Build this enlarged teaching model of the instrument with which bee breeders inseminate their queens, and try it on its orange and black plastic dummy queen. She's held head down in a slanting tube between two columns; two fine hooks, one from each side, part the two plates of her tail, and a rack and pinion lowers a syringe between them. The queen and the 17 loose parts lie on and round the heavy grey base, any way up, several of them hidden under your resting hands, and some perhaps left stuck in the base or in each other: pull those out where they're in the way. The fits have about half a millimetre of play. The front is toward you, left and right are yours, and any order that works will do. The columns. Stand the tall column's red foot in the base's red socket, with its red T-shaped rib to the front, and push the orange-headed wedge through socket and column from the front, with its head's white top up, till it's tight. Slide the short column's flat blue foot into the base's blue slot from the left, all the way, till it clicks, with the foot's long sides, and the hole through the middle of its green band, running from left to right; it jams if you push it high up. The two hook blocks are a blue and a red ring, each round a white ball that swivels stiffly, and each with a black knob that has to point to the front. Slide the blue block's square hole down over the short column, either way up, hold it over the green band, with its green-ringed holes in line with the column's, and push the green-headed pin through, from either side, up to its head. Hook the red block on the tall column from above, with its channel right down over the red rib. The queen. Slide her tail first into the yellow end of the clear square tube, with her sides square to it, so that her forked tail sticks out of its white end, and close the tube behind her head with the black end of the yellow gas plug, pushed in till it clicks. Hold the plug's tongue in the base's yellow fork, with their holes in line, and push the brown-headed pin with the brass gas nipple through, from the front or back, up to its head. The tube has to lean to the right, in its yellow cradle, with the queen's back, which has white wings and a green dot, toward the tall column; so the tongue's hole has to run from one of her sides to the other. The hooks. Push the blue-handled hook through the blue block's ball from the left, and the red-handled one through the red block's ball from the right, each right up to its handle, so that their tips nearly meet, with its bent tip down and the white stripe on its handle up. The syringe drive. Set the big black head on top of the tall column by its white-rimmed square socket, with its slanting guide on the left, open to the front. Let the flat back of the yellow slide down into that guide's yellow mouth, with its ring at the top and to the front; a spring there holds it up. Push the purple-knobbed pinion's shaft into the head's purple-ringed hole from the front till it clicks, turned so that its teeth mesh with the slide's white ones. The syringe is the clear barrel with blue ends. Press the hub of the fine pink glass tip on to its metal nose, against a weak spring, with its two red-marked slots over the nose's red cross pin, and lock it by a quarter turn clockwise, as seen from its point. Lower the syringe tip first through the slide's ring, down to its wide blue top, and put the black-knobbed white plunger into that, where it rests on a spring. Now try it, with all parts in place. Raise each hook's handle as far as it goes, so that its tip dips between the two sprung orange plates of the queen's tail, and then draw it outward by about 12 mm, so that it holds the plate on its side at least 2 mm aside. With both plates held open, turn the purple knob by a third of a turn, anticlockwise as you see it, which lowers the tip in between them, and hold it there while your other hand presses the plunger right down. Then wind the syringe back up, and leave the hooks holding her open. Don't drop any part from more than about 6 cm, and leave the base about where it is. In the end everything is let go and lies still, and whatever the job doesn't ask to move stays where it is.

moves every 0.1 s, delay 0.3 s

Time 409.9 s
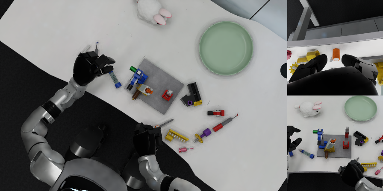C586 R513844239548577543433500574028e539801190 L476814296584541536526412541029e415808242

R500501500500500500514
R501502500500499500514
R503505502500499500512
R506509504499500500509
R505508503499501500508
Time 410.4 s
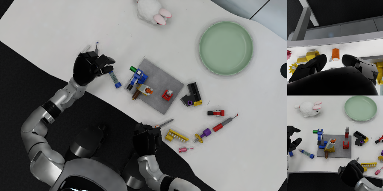C586 R512844239547576544432500573033e539801190 L476814296584541536526412541029e415808242

R505507503499501500507
R505506504499501500506
R505506504499501500505
R505507504500501500505
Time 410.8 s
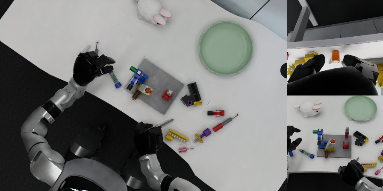C586 R514846240547577544431500573037e539802191 L476814296584541536526412541029e415808242

R505507504500501500505
R506507504500501500505
R504504503500501500505
R503502502499501500505
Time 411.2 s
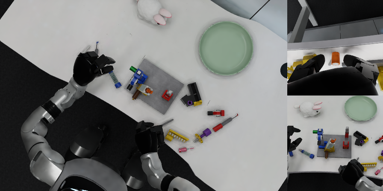C586 R515848241547577544431500573037e539802191 L476814296584541536526412541029e415808242

R502501501499501500505
R501500501500501500505
R502500501500501500505
R502500501500501500505
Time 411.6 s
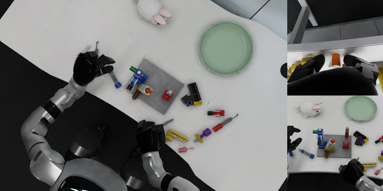C586 R515849242547577544431500573037e538802191 L476814296584541536526412541029e415808242

R502500501500501500505
R501500501500500500505
R501500501500500500461
R500500500500500500461
R500500500500500500474
R499500500500500500487
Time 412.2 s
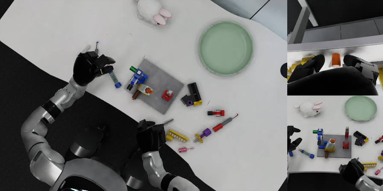C586 R516849242547577543432500573029e538802191 L476814296584541536526412541029e415808242

R499500500500500500487
R500500500500500500487
hold
hold
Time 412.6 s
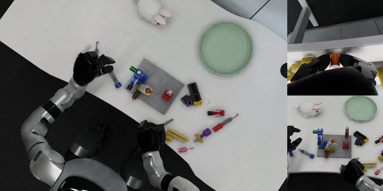C586 R516849242547577543432500573016e539802191 L476814296584541536526412541029e415808242

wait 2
R500493500
R500486500
R492475503501493501490
R486469505501486501490
R478469504501477500490
R472473501501471499490
R473502493498469500490
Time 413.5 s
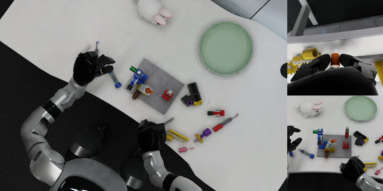C586 R515841244545576547428500569016e541797191 L476814296584541536526412541029e415808242

R476529488496469501490
R487530490496481501490
R496516495497492500490
R500504497
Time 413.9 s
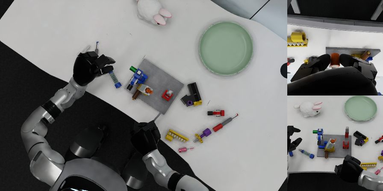C586 R506839243525576560408499539016e544791193 L476814296584541536526412541029e415808242

R500502498
hold
hold
R505501507
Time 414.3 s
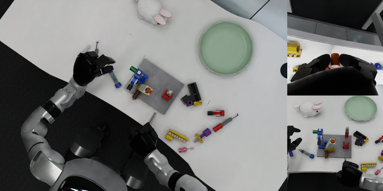C586 R505843242521577561405500532016e543792193 L476814296584541536526412541029e415808242

R509500515500501500490
R513500521
R513498522501502501490
R510499515
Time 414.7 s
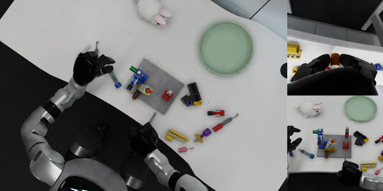C586 R507843244521577560405501532016e543792194 L476814296584541536526412541029e415808242

R508498514
R507498514501502500490
R508497515
R507497513
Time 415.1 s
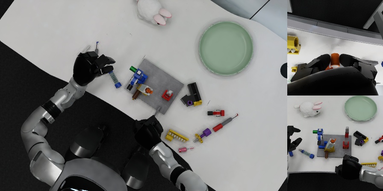C586 R510844249521578560406500534016e543791196 L476814296584541536526412541029e415808242

R506497511
R505497510
R505496510
R504496510
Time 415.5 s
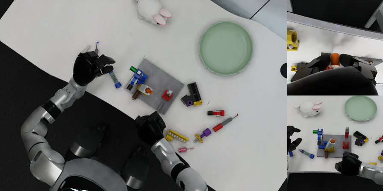C586 R512844252522578559406500535016e542791197 L476814296584541536526412541029e415808242

R504496509
R504497509
R504496507
R503496506
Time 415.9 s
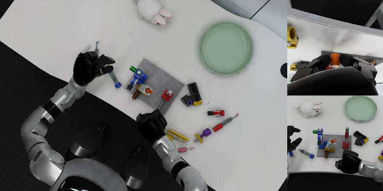C586 R513844254522578559406500535016e542791198 L476814296584541536526412541029e415808242

R502496505
R502496505
R502496505
R501496504
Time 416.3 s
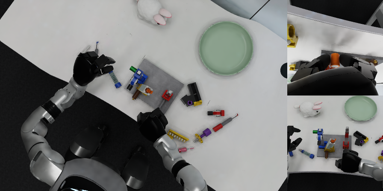C586 R514844255522578559406500535016e542791198 L476814296584541536526412541029e415808242

R501497503
R500498502
R500498502
hold
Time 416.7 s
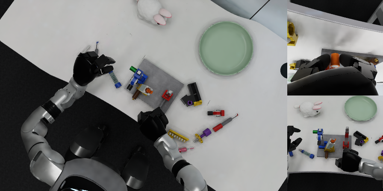C586 R514843255522577560406500535016e542791198 L476814296584541536526412541029e415808242

hold
R501500502
R502500503
R503501504
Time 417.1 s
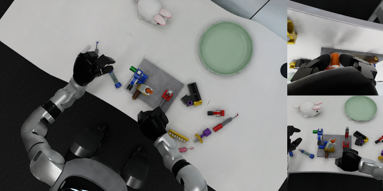C586 R514843256522577560406499535016e542790199 L476814296584541536526412541029e415808242

R503500505
R503500504
R501500502
hold
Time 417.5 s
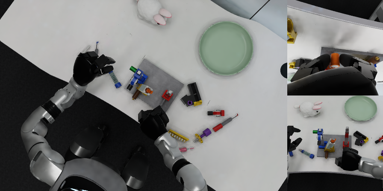C586 R515843257522577560406500535016e542790199 L476814296584541536526412541029e415808242

hold
hold
hold
R502499502
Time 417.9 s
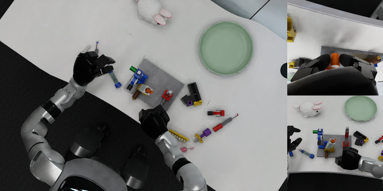C586 R515843257522577560406500535016e541790200 L476814296584541536526412541029e415808242

R503500504
R504500506
R505500507
R505500507
R505501507
R504500505
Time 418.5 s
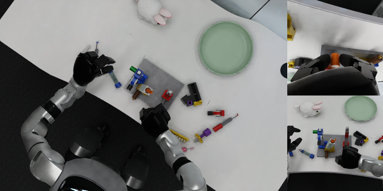C586 R516843259522577560406500535016e541790200 L476814296584541536526412541029e415808242

R502499503
hold
hold
R502500502
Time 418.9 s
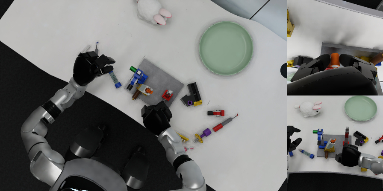C586 R517844261522577560406500535016e541791201 L476814296584541536526412541030e415808242

R503500505
R505500507
R505500507
R505499507
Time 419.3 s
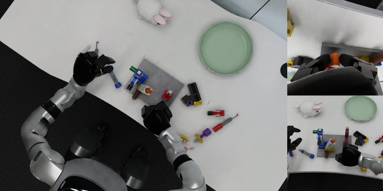C586 R518844261522577560406500535016e540791201 L476814296584541536526412541030e415808242

R505499507
R504499505
R502499503
R502499503
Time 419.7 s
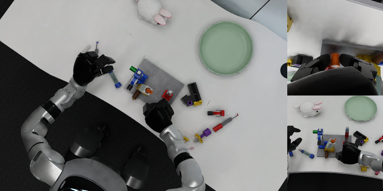C586 R519844263521577559406499535016e540791202 L476814296584541536526412541030e415808242

R502499502
R502499502
R502498502
R502499502
R502499502
R502499502
R502499502
R502499502
R502499502
R502499501
R503499502
R503499504
R504499505
R505499505
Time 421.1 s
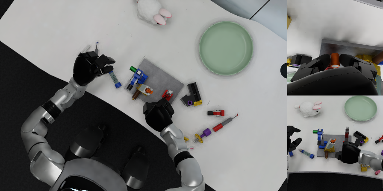C586 R519844263521578560406499534016e540791203 L476814296584541536526412541030e415808242

R504499504
R504498503
R504498502
R504498502
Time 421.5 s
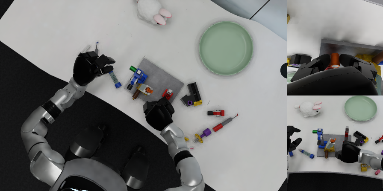C586 R519844264520578560406498534016e539791203 L476814296584541536526412541030e415808242

R504498502
R504498502
R504498502
R504498502
R503498502
R503499502
R503498502
R503498502
R503499501
R502499501501501500523
R501499501500500500523
R501499501500500500517
R498503497499499501513
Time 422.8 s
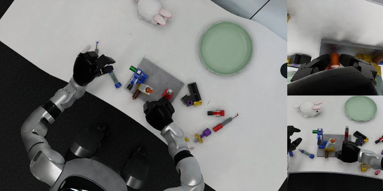C586 R519844265520578560406499534016e539791204 L476814296584541536526412541030e415808242

R497503496499499501510
R496503496499499501508
R497503496499499501506
R498503497499499500506
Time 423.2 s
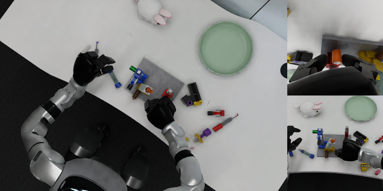C586 R520843266522577560407499536028e539790204 L476814296584541536526412541030e415808242

R499503498499499500506
R499502498499499500506
R499502498499500500505
R499501499499500500505
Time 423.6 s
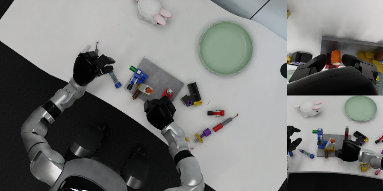C586 R520843265522577560406499535029e539791204 L476814296584541536526412541030e415808242

R500501499500500500505
R501500500500500500505
R501500500500500500505
R501500501500500500505
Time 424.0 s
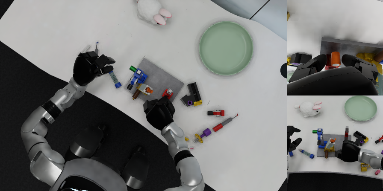C586 R520844265521577560406499535029e539791204 L476814296584541536526412541030e415808242

R500499501500500500505
R500499500500500500505
R499499500500500500505
R499499501500500500505
R500499501500500500505
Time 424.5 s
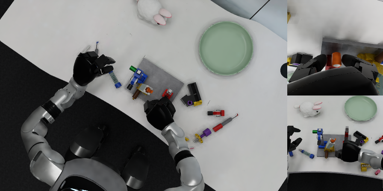C586 R520844265521578560406499535029e539791204 L476814296584541536526412541030e415808242

R500499501500500500505
R500500501500500500505
R500500501500500500505
R498493495500500500505
R496487490500500500505
R495481486501500500505
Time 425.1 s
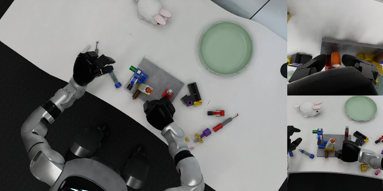C586 R520844265521578559406499535029e540790203 L476814296584541536526412541030e415808242

R496479486501499500505
R506468484501501500505
R514459481501502500505
R521450479502506498505
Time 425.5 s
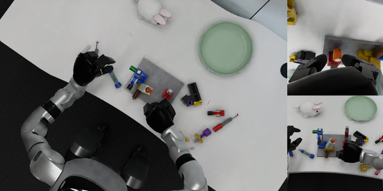C586 R520838261522578559407499536029e543785199 L476814296584541536526412541030e415808242

R522446479503509496505
R531463494505519493505
R539483508506527492505
R548497514508534493505
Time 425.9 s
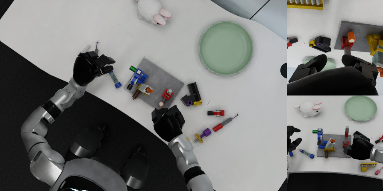C586 R530820255532574560410503544029e547776191 L476814296584541536526412541030e415808242

R556498511509538493505
R556500502508540496505
R554501495507540498505
R551507486506541501505
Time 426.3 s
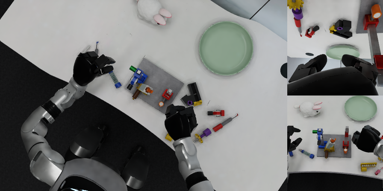C586 R544818257557567547432506573029e547775188 L476814296584541536526412541030e415808242

R548512482505541503505
R534531495505533503505
R522547509505526502505
R508551516502517499505
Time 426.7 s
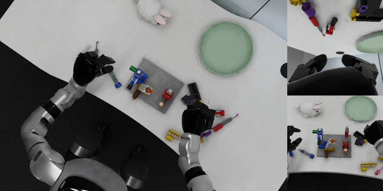C586 R561821254574565518474502596029e545783193 L476814296584541536526412541030e415808242

R504543513501513496505
R505522506500508496505
R508507499500505497505
R509499496500502497505
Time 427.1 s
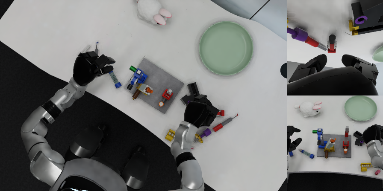C586 R561839259574567504495500600029e538795202 L476814296584541536526412541030e415808242

R503500499500500498505
R503500499500500499505
R501501499500499499505
R500501499500499499505
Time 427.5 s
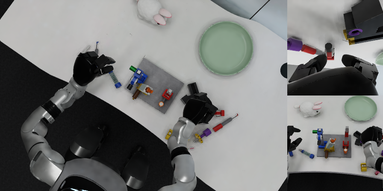C586 R562841259576565501499500600029e534799205 L476814296584541536526412541030e415808242

R501500499500500499505
R501499500500500499505
R500499500500500499505
R506501496500500499510
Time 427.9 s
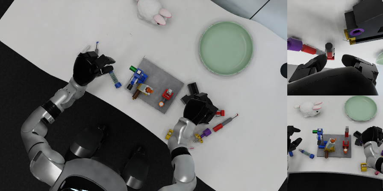C586 R563841259576565501499500600029e534799205 L476814296584541536526412541030e415808242

R512503493500500500510
R516504492500499500509
R516505492500499501508
R511504494500500501507
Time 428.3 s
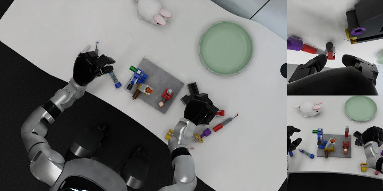C586 R564842258577564501498500600032e535799204 L476814296584541536526412541030e415808242

R508505498500500501506
R508506500500501501506
R509508499499501501505
R508508499499501502505
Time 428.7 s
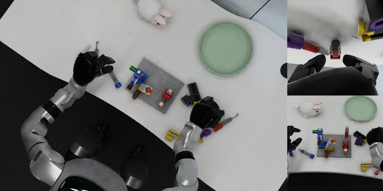C586 R569843256577564503497499600034e535800202 L476814296584541536526412541030e415808242

R507507499500501502505
R506507499500501501505
R507507499500501501505
R507506499500501501505
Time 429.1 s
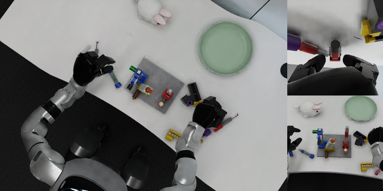C586 R572845256577564502497500600034e534801203 L476814296584541536526412541030e415808242

R506504498500501501505
R503503499500501501505
R500502499500500501505
R500502499499501501505
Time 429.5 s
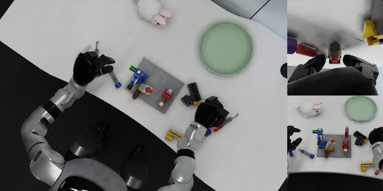C586 R574846256577564502497500600034e532802204 L476814296584541536526412541030e415808242

R499502499499500501505
R500502499500501501505
R500501500500500501505
R500501500500500501464
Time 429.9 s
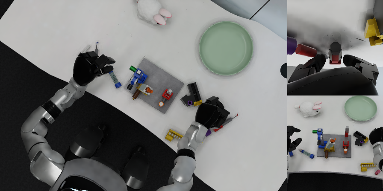C586 R574847256577564502497500600034e532803204 L476814296584541536526412541030e415808242

R500500500500500501464
R500499500500500500477
R500500500500500500483
R500499500500500500483
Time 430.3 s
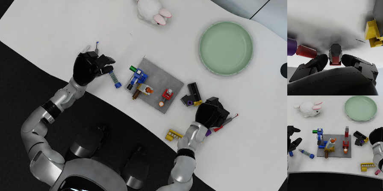C586 R574847256576565502498500600021e532803204 L476814296584541536526412541030e415808242

R501499500500500500483
hold
hold
hold
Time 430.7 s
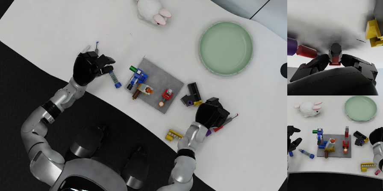C586 R574847256576565502498500600021e532802204 L476814296584541536526412541030e415808242

hold
R500491501
R500483501
R495466497501496500490
R491454493502491500490
R468449504504478500490
